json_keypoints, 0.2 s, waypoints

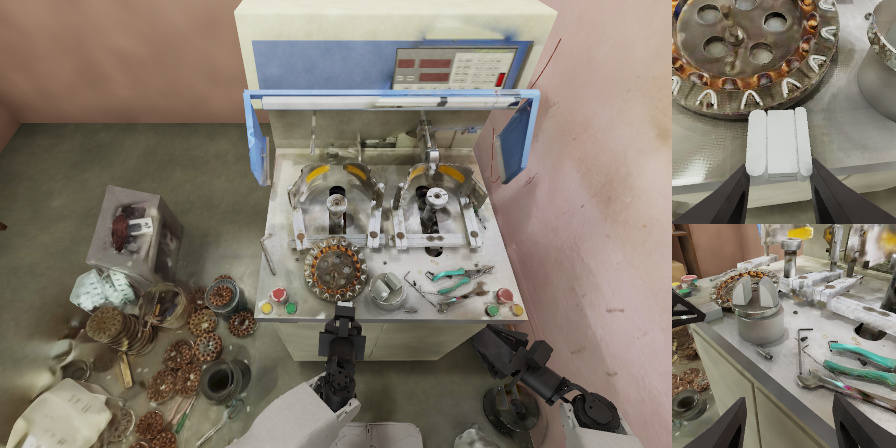R 330 -264 93, 70 69 -19, 71 -71 2, 53. L 389 38 16, 82 -8 -57, -9 -100 0, 37. Base. Head 0 58. Camera 160 60 831, 53 0 -85, 0 -100 0
{"right": {"points": [246.3, -347.0, 115.9, 304.4, -238.4, 92.2, 355.9, -290.1, 93.9]}, "left": {"points": [291.3, 46.8, 85.0, 386.6, 9.3, 16.3, 392.0, 66.0, 16.4]}, "base": [0.0, 0.0, 0.000], "head": [0.000, 1.010]}

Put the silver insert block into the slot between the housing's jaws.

{"right": {"points": [246.3, -347.1, 115.6, 304.2, -238.3, 92.0, 356.1, -290.4, 93.8]}, "left": {"points": [288.6, 43.9, 97.6, 383.1, 23.7, 25.8, 385.3, 43.6, 25.9]}}
